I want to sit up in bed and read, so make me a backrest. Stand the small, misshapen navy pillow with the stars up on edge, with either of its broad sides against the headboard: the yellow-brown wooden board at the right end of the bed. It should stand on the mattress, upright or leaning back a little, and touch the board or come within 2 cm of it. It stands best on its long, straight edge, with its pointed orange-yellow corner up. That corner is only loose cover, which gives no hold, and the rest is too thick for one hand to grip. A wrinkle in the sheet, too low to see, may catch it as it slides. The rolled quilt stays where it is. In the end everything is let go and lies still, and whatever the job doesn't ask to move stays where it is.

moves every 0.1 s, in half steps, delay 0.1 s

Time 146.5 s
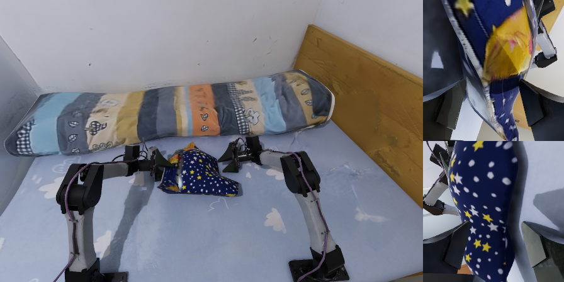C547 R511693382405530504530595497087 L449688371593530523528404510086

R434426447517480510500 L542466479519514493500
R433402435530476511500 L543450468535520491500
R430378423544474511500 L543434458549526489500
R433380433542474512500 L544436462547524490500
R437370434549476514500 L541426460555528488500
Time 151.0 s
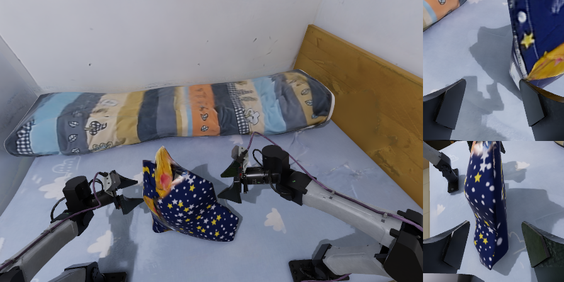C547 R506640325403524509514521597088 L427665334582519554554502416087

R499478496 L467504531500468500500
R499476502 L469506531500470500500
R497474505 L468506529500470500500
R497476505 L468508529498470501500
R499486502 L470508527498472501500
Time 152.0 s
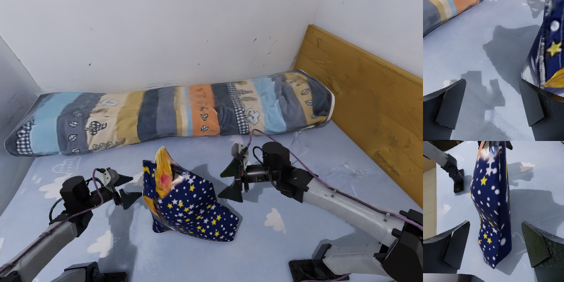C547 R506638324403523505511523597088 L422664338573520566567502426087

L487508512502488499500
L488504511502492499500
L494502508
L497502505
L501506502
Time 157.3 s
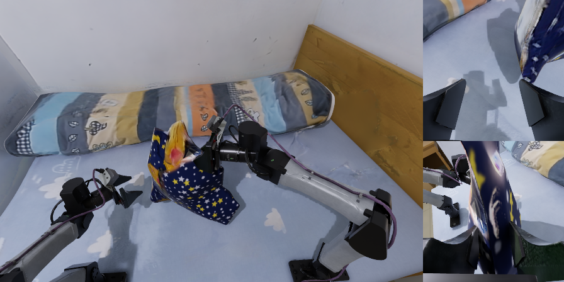C547 R483615336403513521523524594044 L421665340569519570571502429087

R497498511
R496506509
R496510507
R496510507
R496510507
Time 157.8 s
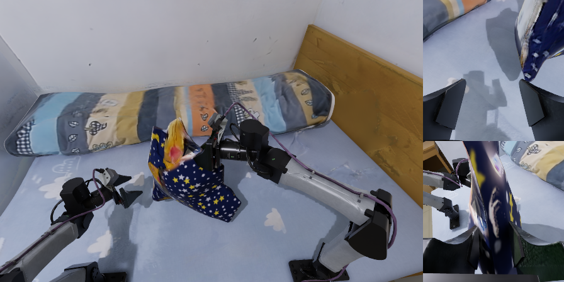C547 R484613337403511521523523594043 L421665340569519570571502429087

R496510507
R495512505
R497512505
R497512505
R497510503
R499508502
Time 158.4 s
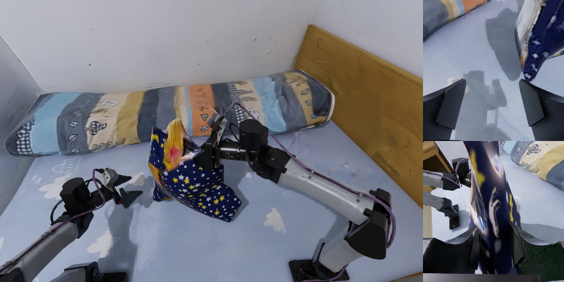C547 R483614337403511521523523594043 L421665340569519570571502429087

hold
hold
R528496511501506502490
R558492522501510502490
R582488528501514502490
R577486517501510502490
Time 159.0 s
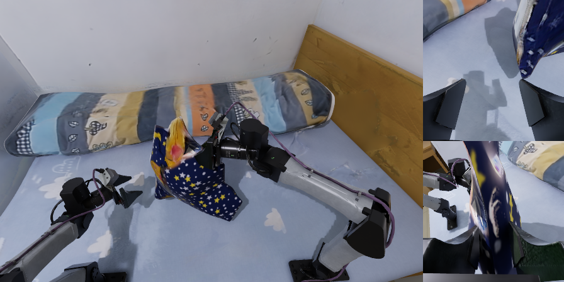C547 R486615341404512525527524593043 L421665340569519570571502429087

R582480503503508503490
R584480497502508501490
R592490496500508500490
R572494491
R577502492496504499490
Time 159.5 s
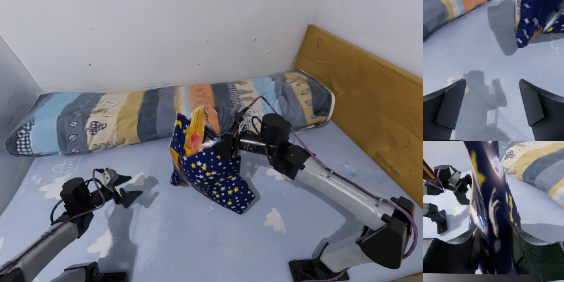C547 R501611348407508537538522590042 L421665340569519570571502429087

R578512490493504498490
R589518491493504496490
R571516487493502498490
R571514487493502498490
R573520485491500496490
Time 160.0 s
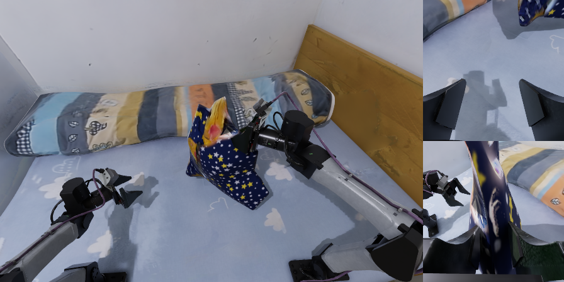C547 R516608354412507547547521586041 L421665340569519570571502429087

R581522487491502496490
R566524483491500496490
R566524483491502496490
R568528482488500495490
R579530485488502495490
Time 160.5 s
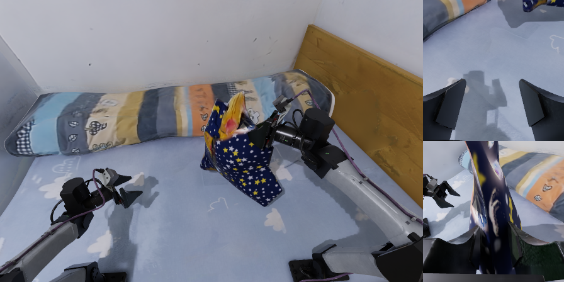C547 R530607359416505554553520582040 L421665340569519570571502429087

R564532483486500495490
R562534484488500495490
R563536481487500497490
R572538483485500498490
R557536481485500498490
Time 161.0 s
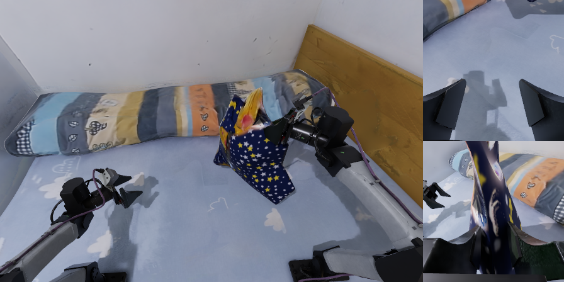C547 R546606363420505560560519578038 L421665340569519570571502429087

R557532481485500498490
R558534478485500498490
R569532480485500500490
R556532477485500500490
R554530476485500500490
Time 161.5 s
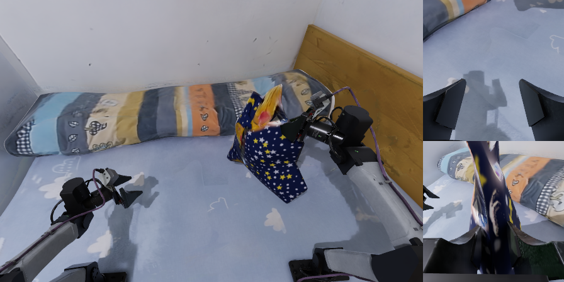C547 R562606367427505568567519571037 L421665340569519570571502429087

R555532473485498500490
R566530474484500502490
R549530475484498502490
R549528475486498502490
R552528476486498502490
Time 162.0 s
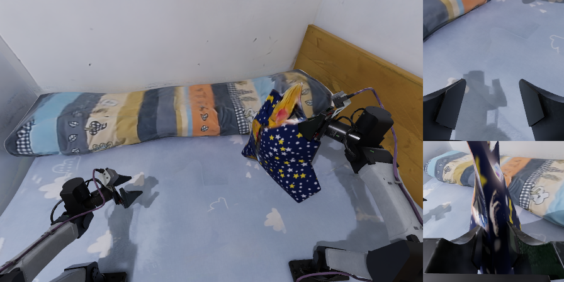C547 R577607369433505574574518565036 L421665340569519570571502429087

R562528477485500504490
R548528479483500505490
R547528481485498504490
R551528482483498507490
R564528483481500507490
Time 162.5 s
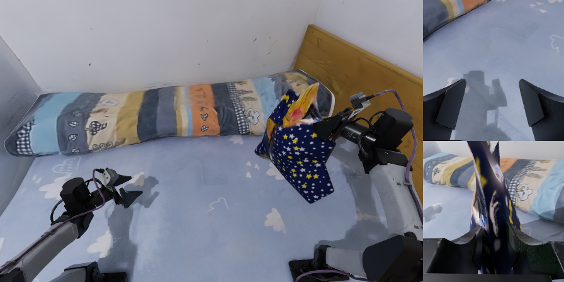C547 R591606369439505579579516560035 L421665340569519570571502429087

R550530485481500507490
R547530483483498507490
R548532479484498508490
R560532478482498511490
R546532480482498511490
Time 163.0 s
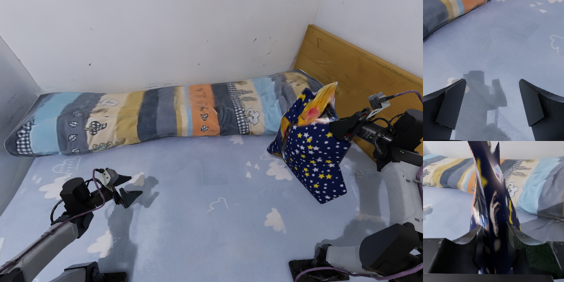C547 R606606370446505584583515553034 L421665340569519570571502429087

R546532480483498513490
R547530475483498513490
R557530473481498515490
R543530476483498515490
R543532474483498515490
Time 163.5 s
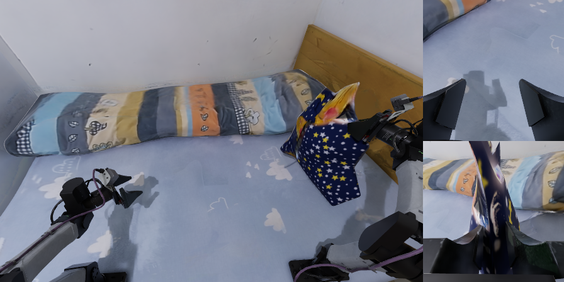C547 R623606369454505588588515545033 L421665340569519570571502429087

R542534472484498517490
R554532471484498517490
R538532473484496519490
R540532473484498519490
R540534471485496521490
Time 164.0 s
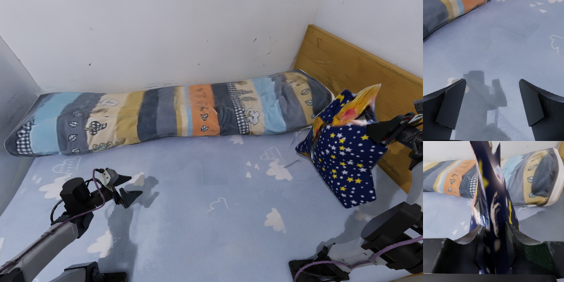C547 R638606366461506592592513538032 L421665340569519570571502429087

R552532470485498521490
R537532474485496521490
R538534473485498522490
R538534473486496524490
R548532471486498524490
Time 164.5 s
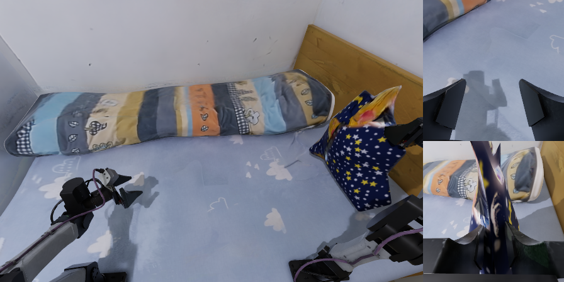C547 R653606364469507595594512531031 L421665340569519570571502429087

R533534475486496524490
R534534472488498524490
R535534474488496526490
R549532473489498528490
R531532477489496528490
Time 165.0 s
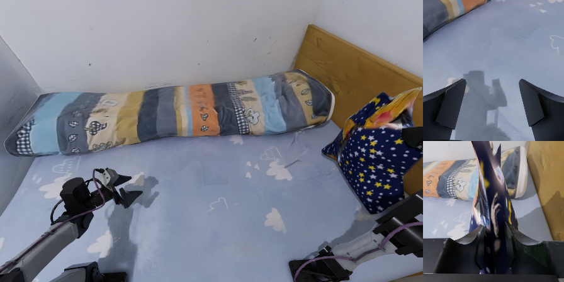C547 R667606362475507597597511524030 L421665340569519570571502429087

R535536474489498528490
R535534474489498530490
R547532475491498529490
R529534478491496529490
R533536477491498529490
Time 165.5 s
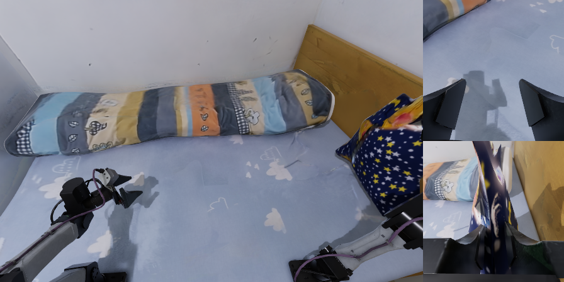C547 R683607359483507598598510516030 L421665340569519570571502429087

R536534478492498531490
R548530477492500531490
R532532479492498531490
R522562482490498534490
R512588489491496536490
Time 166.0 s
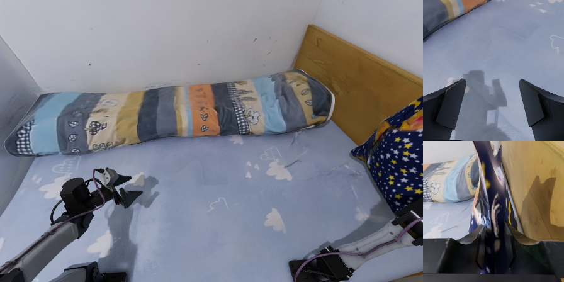C547 R697607356490507599599508509029 L421665340569519570571502429087

R502586493491494536490
R501596498488494534490
R499598498486492533490
R501604496483492529490
R505610495479494528490
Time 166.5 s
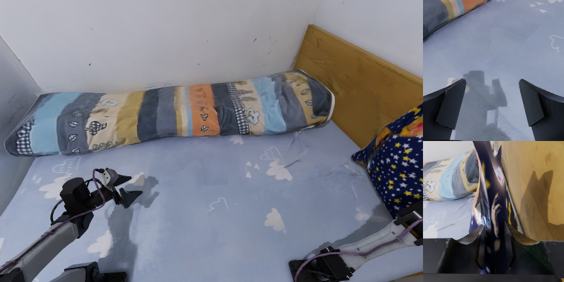C547 R702615356491508599599511508029 L421665340569519570571502429087

R511598493479494528490
R512582489479494528490
R495562487483494529540
R473552482486494533540
R456550481488494540536
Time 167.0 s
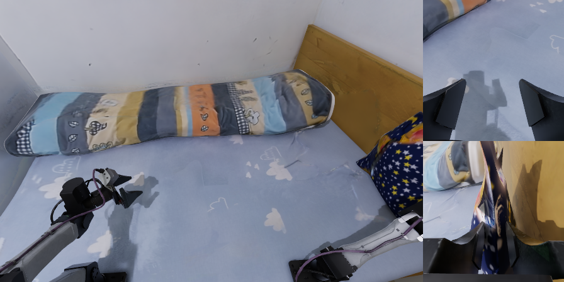C547 R712624357493515599600505507051 L421665340569519570571502429087

R455556485487492545505
R455556485487494547500
R455554485487494547500
R457556486487494547500
R458546488489494544500
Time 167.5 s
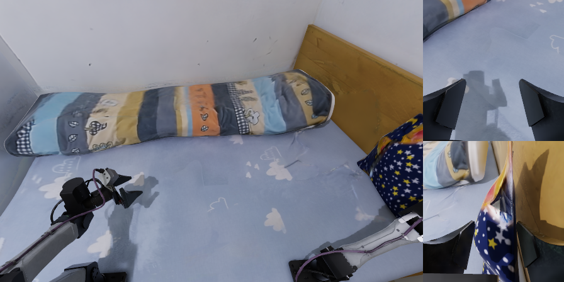C547 R711625356492516598600505507071 L421665340569519570571502429087

R461532461492502539500
R470522433491510537500
R479506411493516529500
R481480404496526516500
R471480404495530512500
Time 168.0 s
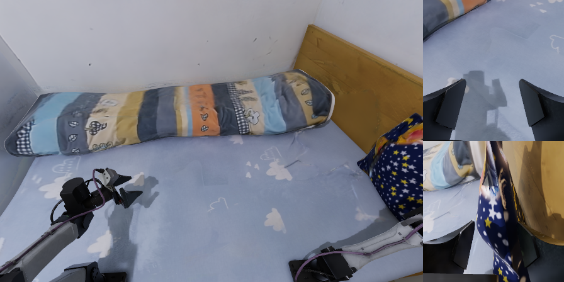C547 R709630347494518598598519502071 L421665340569519570571502429087

R468482426496528509500
R466490443493536504500
R462512448489546505500
R452528451485554506500
R456520452484560500500
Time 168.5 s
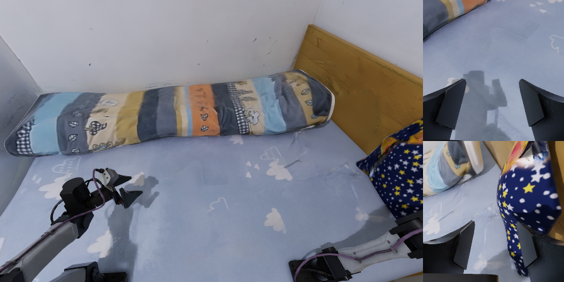C547 R699628333509519598597522487071 L421665340569519570571502429087

R465516453485564498500
R470524456484566500500
R476536465484568502500
R478546479485566504500
R481556492487568505500
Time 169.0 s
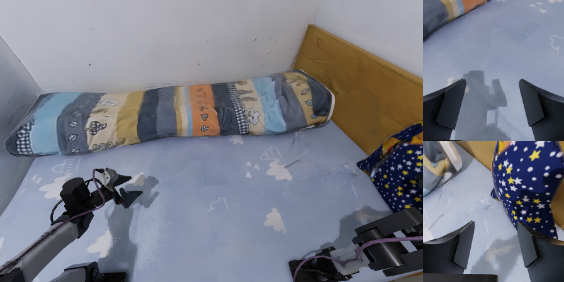C547 R684633325541526587587516454071 L421665340569519570571502429087

R489558497486570504500
R496562501488574503500
R503560503488576501500
R507562502489580499500
R508560500491582496500
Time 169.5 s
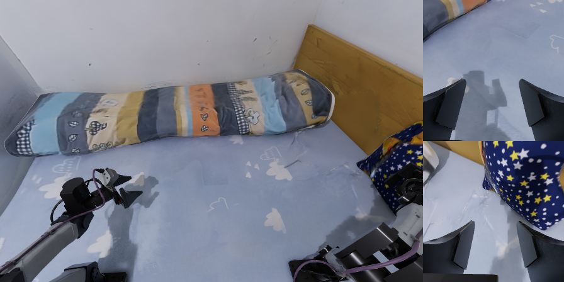C547 R674645331562534570571512431071 L421665340569519570571502429087

R507556496490584494500
R508552492492586492500
R512552489492582492500
R512554482492578494500
R510546477492570494500
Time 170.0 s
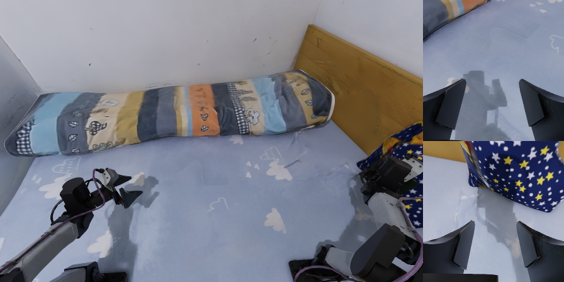C547 R669657339582537544545505411071 L421665340569519570571502429087

R513526472496556493500
R512516474496548493500
R509510479498542492500
R505512488496538493500
R504510493496534493500
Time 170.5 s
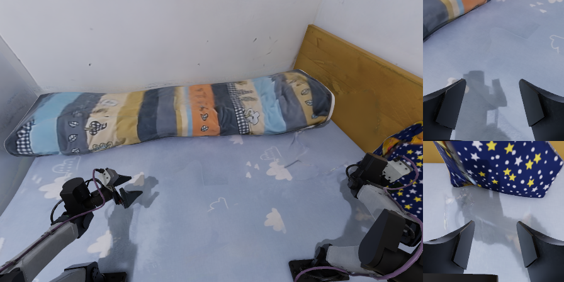C547 R668664339589538524525502403071 L421665340569519570571502429087

R506504490496532493500
R504500491496532493500
R502502491494530493500
R501504487490528494500
R501506481488524495500
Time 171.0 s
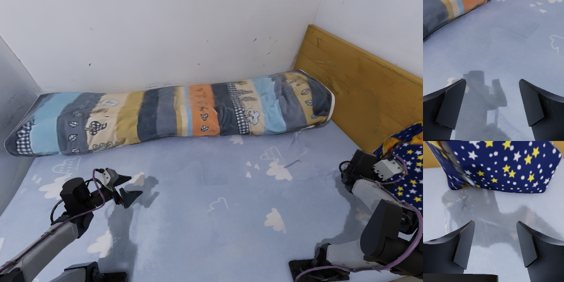C547 R667666342592536517516504401071 L421665340569519570571502429087

R504504476489522497500
R505500478489518497500
R505500480489516497500
R505502480487516497500
R503502481489514497500
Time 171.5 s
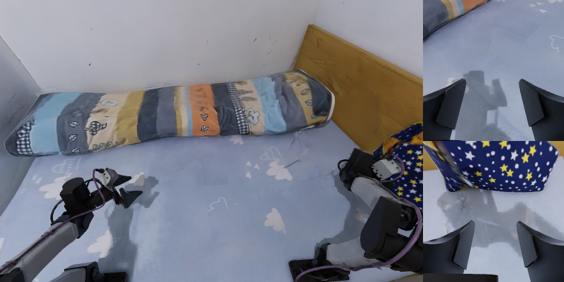C547 R668666341593536512512504401071 L421665340569519570571502429087

R501502481489512497500
R500500484493508498500
R501498489495506497500
R501498496
hold
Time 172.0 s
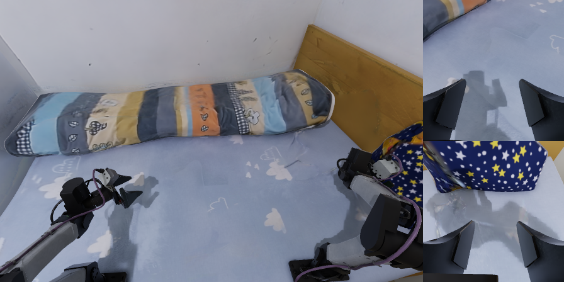C547 R668667339594535505506499400071 L421665340569519570571502429087

hold
hold
hold
R525518508
R549534514
R554534517
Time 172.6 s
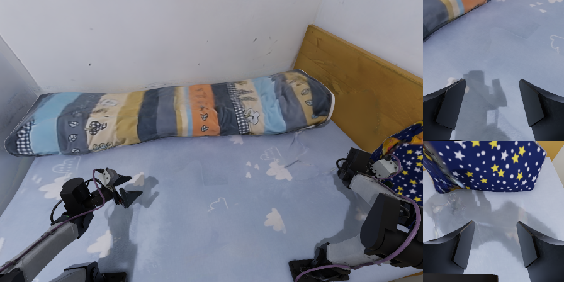C547 R669668339594535504505497400071 L421665340569519570571502429087

R564532522506496498500
R569526534510492497500
R563518535510492497500
R567524534510490497500
R571524535510490497500
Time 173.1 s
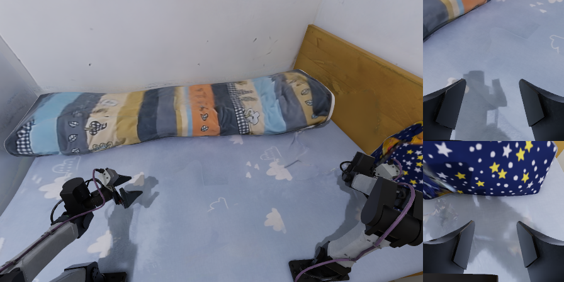C547 R679678340593536500502495400071 L421665340569519570571502429087

R564520533510490497500
R568524532507490496500
R571524535509490496500
R566520532509490496500
R575514526507490496500
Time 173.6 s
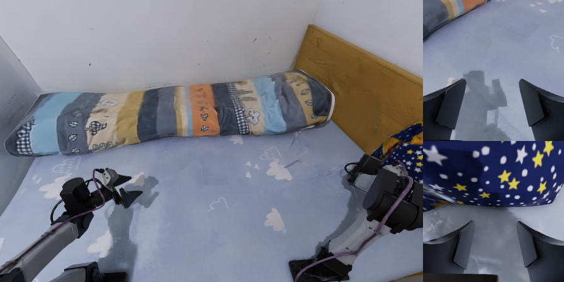C547 R691686344593537500502496400071 L421665340569519570571502429087

R583506524507490496500
R575498524507490496500
R567496520505490497500
R556496516503488497500
R556496510503480497500
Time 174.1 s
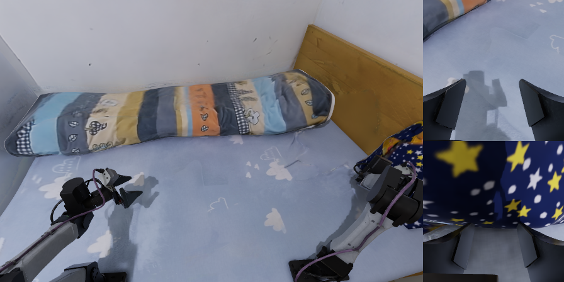C547 R703688346593536500501497400071 L421665340569519570571502429087

R553498498504470499500
R554498492504466499500
R555498488503466497500
R541496489503474495500
R526496495502482493500
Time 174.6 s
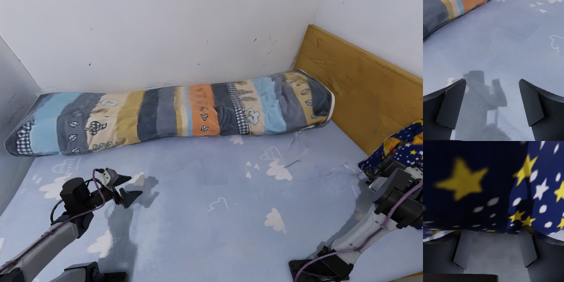C547 R712688346592538513514499401071 L421665340569519570571502429087

R488490493502488493500
R457482486504490493500
R444478484504492493500
R433436489508492490500
R426400503511494487500
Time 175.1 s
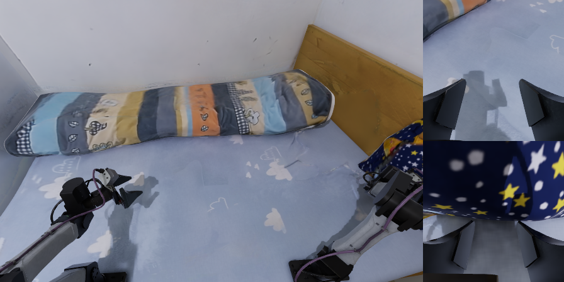C547 R706692341590542515518495402071 L421665340569519570571502429087

R419382501511496487500
R417388493508498492500
R415408483
R413426475
R436464476497504505500
